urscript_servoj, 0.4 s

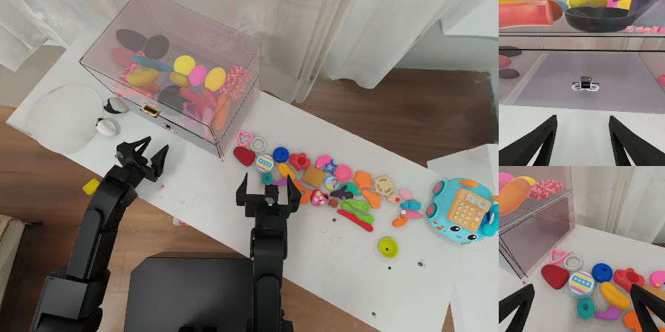R joints 1 5 -2 -113 -4 -1 42, 449 -236 119, 94 -2 -35, -2 -100 1, 99. L joints 15 -2 -13 84 6 -12 -26, 549 68 69, 87 -39 -30, -41 -91 -1, 54. Camera 339 -188 686, 24 0 -97, 2 -100 1
servoj([0.0189, 0.0943, -0.0337, -1.9643, -0.0781, -0.0251, 0.7363]) # right
rq_move(2) # right
servoj([0.2703, -0.0322, -0.2226, 1.4605, 0.1123, -0.2031, -0.4565]) # left
rq_move(117) # left

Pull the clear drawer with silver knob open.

servoj([0.0168, 0.0967, -0.0358, -1.9685, -0.0810, -0.0244, 0.7429]) # right
servoj([0.3396, -0.0124, -0.2335, 1.3740, 0.1103, -0.2111, -0.4432]) # left
rq_move(114) # left
